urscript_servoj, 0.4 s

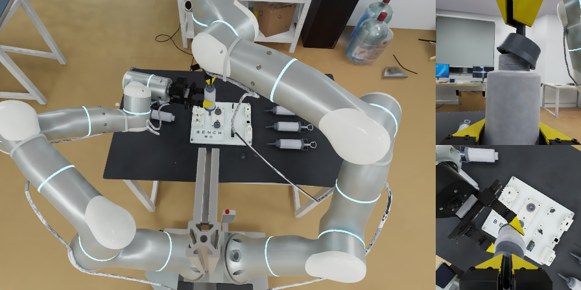R joints 60 -56 -17 73 -14 3 22, 566 58 354, 0 1 -100, 51 -86 -1, 6. L joints 22 -40 -21 113 -38 38 128, 570 55 246, -16 -99 0, -99 16 0, 43. Camera -95 20 1034, 49 0 -87, 4 -100 3
servoj([1.0438, -0.9769, -0.2980, 1.2781, -0.2469, 0.0550, 0.3877]) # right
rq_move(238) # right
servoj([0.3901, -0.7007, -0.3579, 1.9686, -0.6623, 0.6631, 2.2299]) # left
rq_move(124) # left

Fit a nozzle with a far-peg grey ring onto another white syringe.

servoj([1.0364, -0.9924, -0.3014, 1.2567, -0.2492, 0.0513, 0.3846]) # right
rq_move(255) # right
rq_move(171) # left
